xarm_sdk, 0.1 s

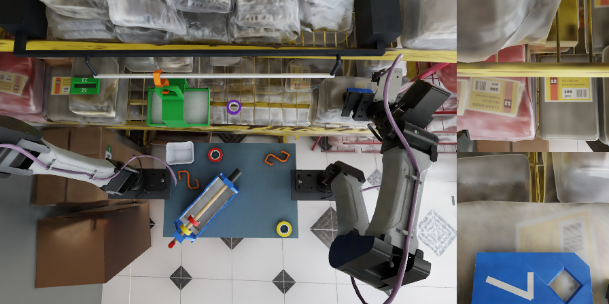R 239 -372 152, 67 -2 -74, -4 -100 0, 90. L 270 592 313, 49 5 -87, 1 -100 -5, 90. Camera 0 -4 775, 13 2 -99, 1 -100 -2
right.set_servo_cartesian([239.4, -371.9, 151.7, -179.6, -42.4, -2.3])
right.set_gripper_position(850)
left.set_servo_cartesian([270.2, 591.9, 312.5, -176.9, -29.1, -0.9])
left.set_gripper_position(850)

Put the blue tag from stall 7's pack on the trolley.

right.set_servo_cartesian([238.4, -371.6, 149.6, -180.0, -42.2, -2.4])
left.set_servo_cartesian([270.2, 591.9, 312.5, -177.0, -29.1, -0.9])
